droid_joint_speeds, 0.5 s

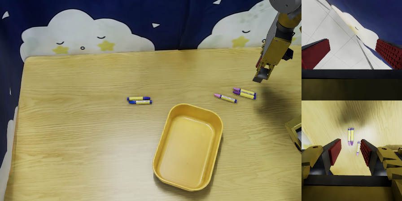R joints -38 96 -118 80 23 -126 -32, 537 -307 144, 2 0 -100, -93 36 -1, 40. L joints -152 -63 118 -115 -87 143 -31, 362 437 288, -5 -1 -100, -68 -73 5, 83. Camera 43 26 934, 47 -2 -88, -5 -100 0

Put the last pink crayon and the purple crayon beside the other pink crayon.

done
